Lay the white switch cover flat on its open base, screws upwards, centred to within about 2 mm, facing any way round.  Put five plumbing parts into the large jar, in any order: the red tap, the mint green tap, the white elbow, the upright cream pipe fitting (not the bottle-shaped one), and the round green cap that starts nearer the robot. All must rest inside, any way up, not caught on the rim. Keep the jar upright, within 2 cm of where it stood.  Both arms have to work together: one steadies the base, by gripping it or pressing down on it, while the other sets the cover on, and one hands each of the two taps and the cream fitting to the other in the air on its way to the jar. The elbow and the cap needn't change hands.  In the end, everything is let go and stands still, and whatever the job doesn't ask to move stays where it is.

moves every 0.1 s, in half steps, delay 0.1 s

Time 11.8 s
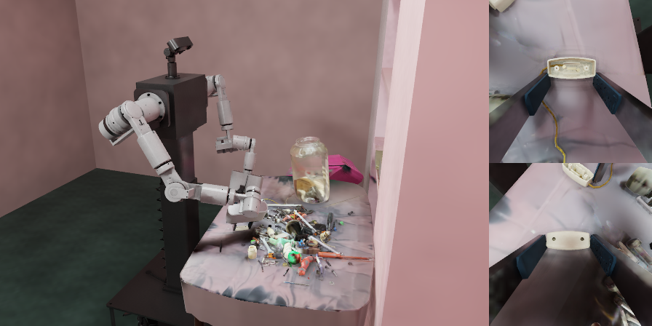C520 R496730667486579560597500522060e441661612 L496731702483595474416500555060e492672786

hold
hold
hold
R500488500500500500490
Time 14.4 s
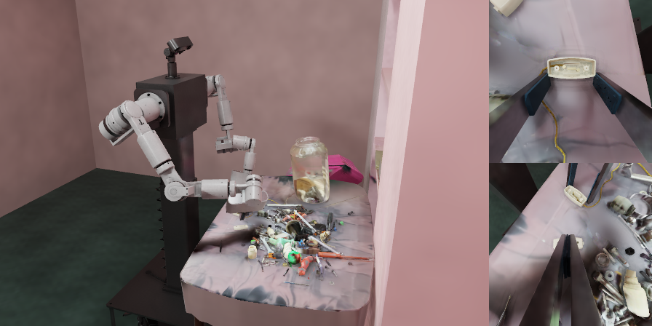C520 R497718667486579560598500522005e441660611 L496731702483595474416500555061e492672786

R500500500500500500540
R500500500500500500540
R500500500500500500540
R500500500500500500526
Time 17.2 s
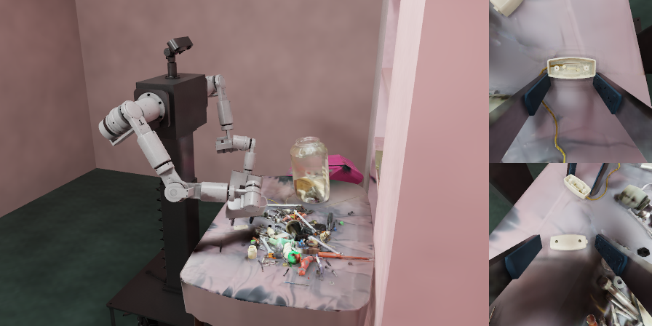C520 R496725668486579560597500523075e440661612 L496731702483595474416500555061e492672786

R498506501
R498504501
R500504500
R500504500
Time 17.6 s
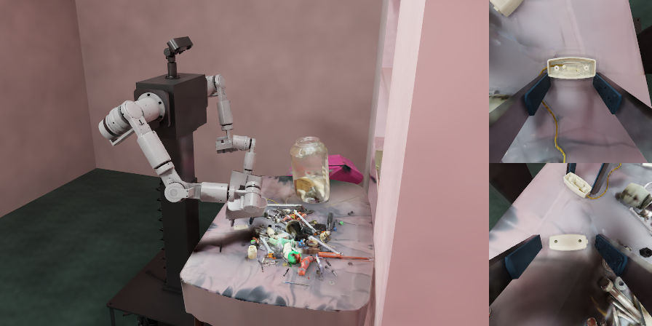C520 R496726668486579560597500523075e440661612 L496731702483595474416500555061e492672786

R499504503
R499506503501498502500
R498506501
R498506501
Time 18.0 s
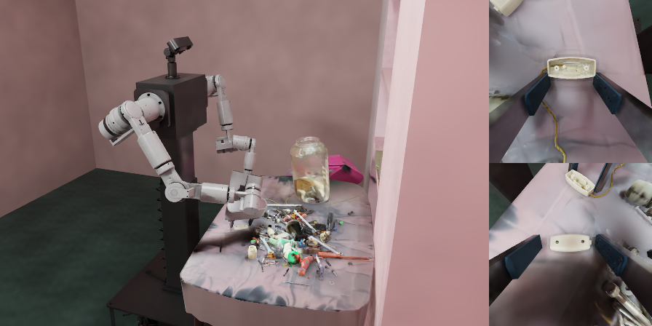C520 R495727669484578560597502523075e440661613 L496731702483595474416500555061e492672786

hold
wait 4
R501502502
R501504502
R502504499
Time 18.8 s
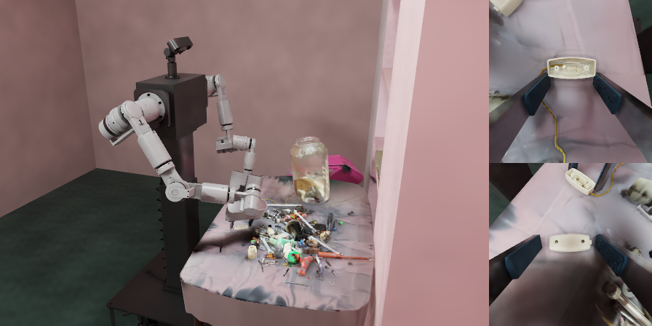C520 R495728669484578560597501524075e441661613 L496731702483595474416500555061e492672786

R502504499
R503504501
R503504501500498500500
R503504501
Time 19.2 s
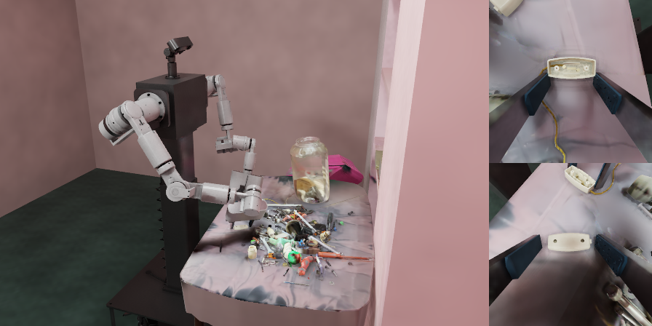C520 R495729669484578560597501524075e441661614 L496731702483595474416500555061e492672786

R501502502500500500495
R500502500500500500495
R500500500500500500495
R500500500500500500495
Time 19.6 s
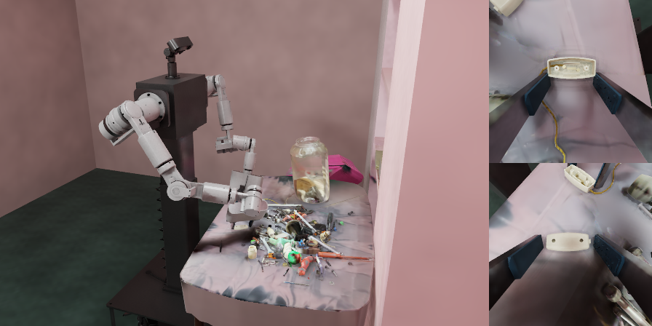C520 R496729669484578560597501525070e442660614 L496731702483595474416500555061e492672786

R500502500500500500495
R500500500500500500495
R500500500500500500495
R500500500500500500495
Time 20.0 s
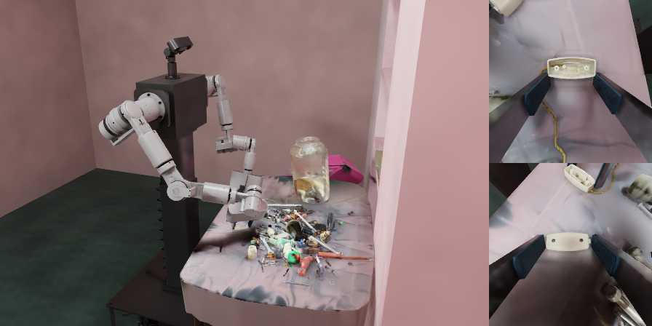C520 R496729669484578560597501525064e442660614 L496731702483595474416500555061e492672786

R500500500500500500495
R500500500500500500495
R500500500500500500495
R500500500500500500495
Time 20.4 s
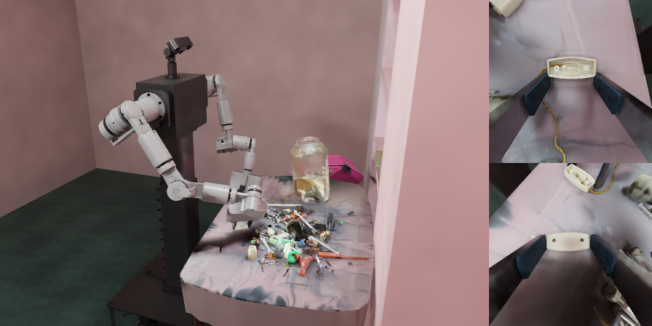C520 R496729669484578560597501525060e442660614 L496731702483595474416500555061e492672786

R500500500500500500495
R500500500500500500509
hold
hold
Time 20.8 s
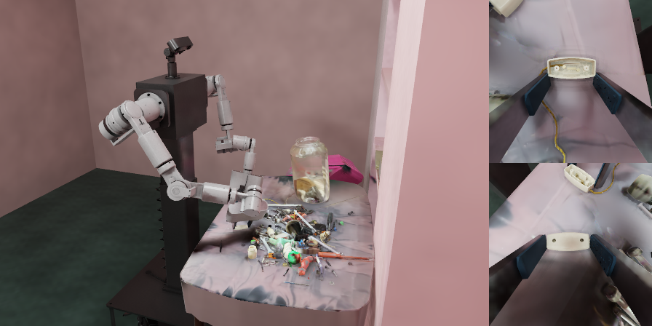C520 R496729669484578560597501525060e442660614 L496731702483595474416500555061e492672787

hold
R500488500500500500505
R499476498
R499474498
R500472500
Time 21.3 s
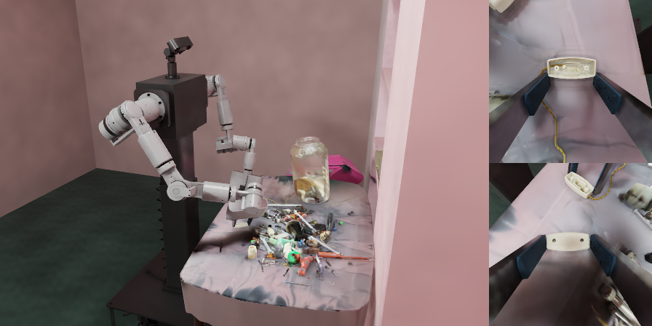C520 R496726670484578560597501525060e442660614 L496731702483595474416500555061e492672787

R499474498
R500474500
R500472500
R502472499
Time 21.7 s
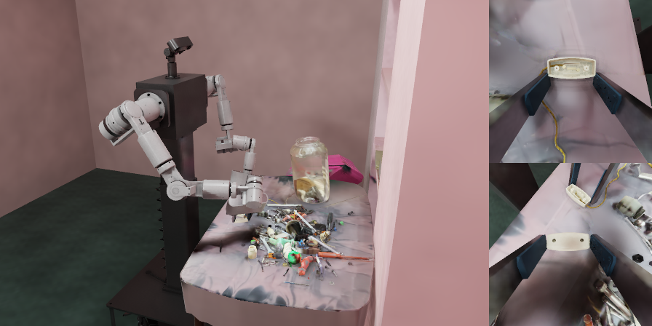C520 R496720669484578560597501525060e442660613 L496731702483595474416500555061e492672787

R502474499
R500474500
R500474500
R500474500
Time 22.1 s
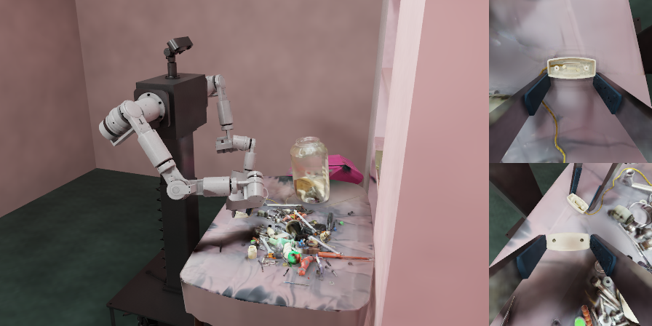C520 R496715669483578560597501525060e443659612 L496731702483595474416500555061e492672787

R500474500
R500472500
R500474500
R502488499
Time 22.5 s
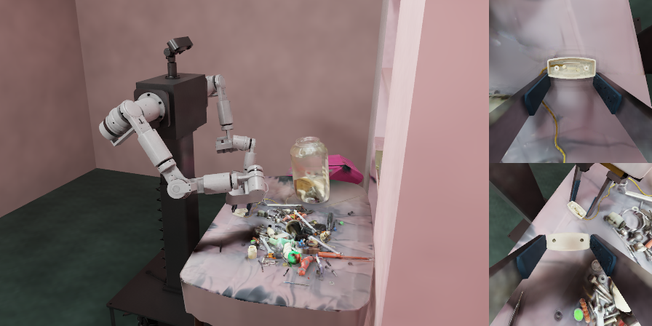C520 R496709669483578560597501525060e444658611 L496731702483595474416500555061e492672787

hold
hold
hold
R498506505498502501500e493508505
R493528522496510500500e480524514
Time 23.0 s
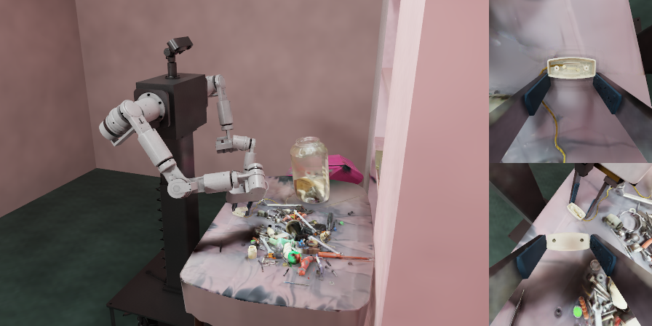C520 R496708669484579559597501525060e443659612 L496731702483595474416500555061e492672787

R489550540494522500500e459546528
R482564556493530503500e442560545
R480564567494538500500e425566556
R480556572497546499500e409568564
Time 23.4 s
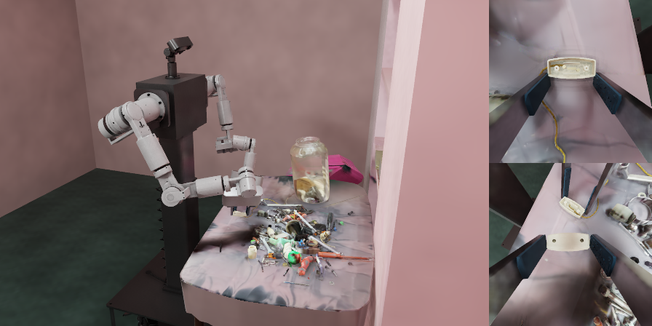C520 R494720680497582557600502501060e431669620 L496731702483595474416500555061e492672787

R483540568499550498500e401560567
R485522561503552497500e398548568
R490506547507552495500e402536564
R492496531507546497500e414524556
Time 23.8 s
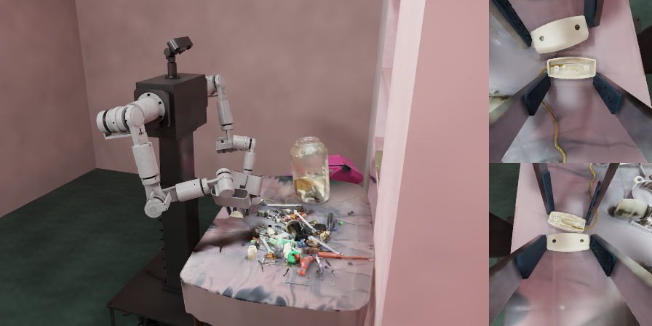C520 R492725692519581555594501467060e414679632 L496731702483595474416500555061e492672787

R494490517507534497500e435514544
R495492508504520499500e460506526
R497498503502508499500e486502509
hold
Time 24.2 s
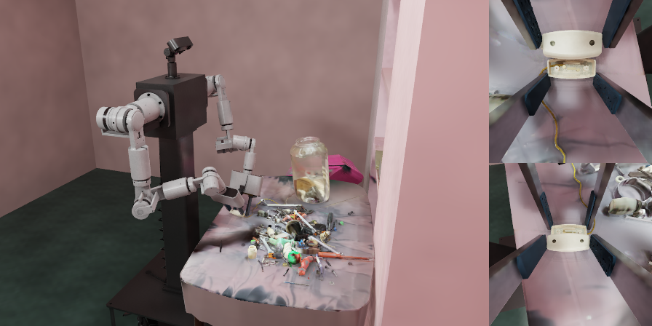C520 R491724695532579552585501447060e402682640 L496731702483595474416500555061e492672787

hold
hold
hold
L500500500500500500514
L500500500500500500512
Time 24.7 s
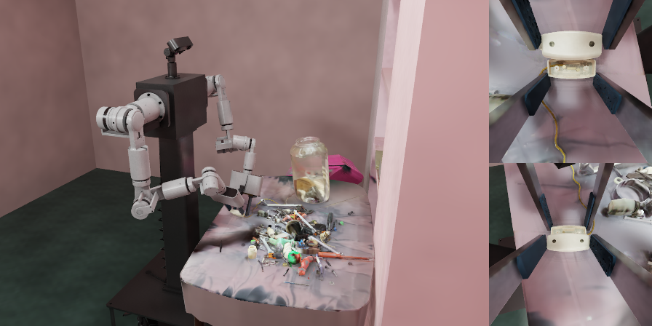C520 R491724695533579552584501446060e401682640 L496731702483595474416500555064e492672787

hold
hold
hold
hold
